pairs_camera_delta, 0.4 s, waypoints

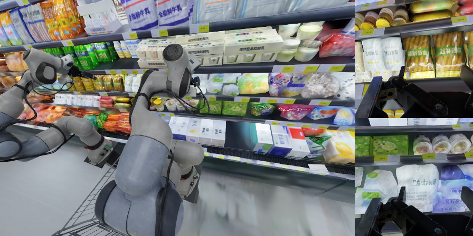R 58 -188 768, 21 8 97, -97 -10 22, 88. L -630 -294 989, 39 10 91, -90 -18 41, 88. Camera 442, -18 -62 -76

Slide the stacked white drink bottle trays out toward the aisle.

R: position x=-154 y=-80 z=-33 rotation rx=+8.0 ry=-9.8 rz=-6.6 | L: position x=+9 y=-35 z=-98 rotation rx=+8.0 ry=+11.2 rz=+0.7
